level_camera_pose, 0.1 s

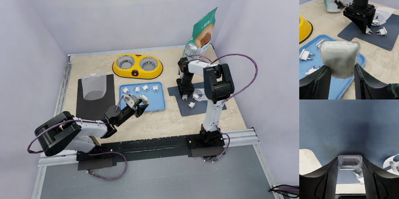R 212 871 513, 0 100 -2, 99 0 11, 38. L -42 749 400, 73 2 68, 68 0 -73, 34. Camera 889, -2 87 49, 100 2 0
R553718378500600498599500511038 L489687350573502568568500427034

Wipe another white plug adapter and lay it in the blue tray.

R553708379497600509599502511000 L489687350573502568568500427000
